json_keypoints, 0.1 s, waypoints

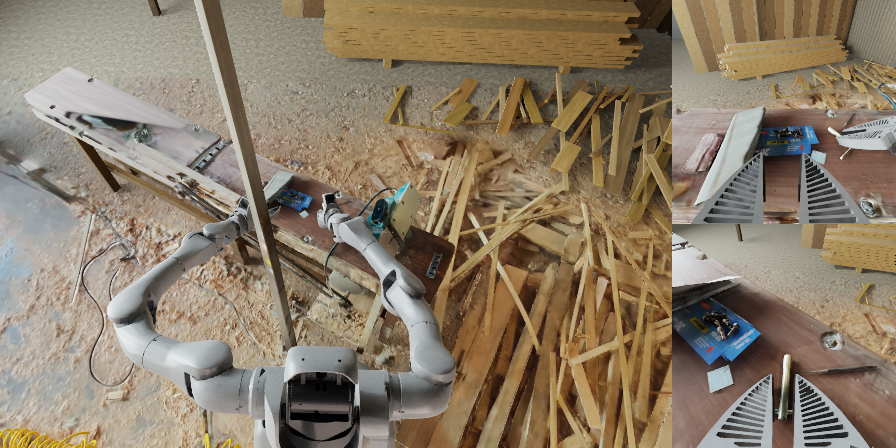R 782 24 18, 68 20 -71, 28 -96 1, 23. L 726 220 119, 76 -39 -53, -46 -89 0, 41. Camera -161 -19 1346, 55 0 -83, 2 -100 2
{"right": {"points": [700.8, 0.2, 102.4, 776.4, 44.4, 17.5, 788.6, 3.1, 17.8]}, "left": {"points": [635.2, 266.7, 182.5, 711.8, 192.7, 119.3, 739.8, 246.9, 119.3]}}

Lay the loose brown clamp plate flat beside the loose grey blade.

{"right": {"points": [697.6, -1.1, 124.5, 773.0, 43.4, 39.5, 785.4, 0.6, 39.8]}, "left": {"points": [635.5, 266.9, 182.7, 711.5, 192.2, 119.4, 740.2, 247.3, 119.2]}}
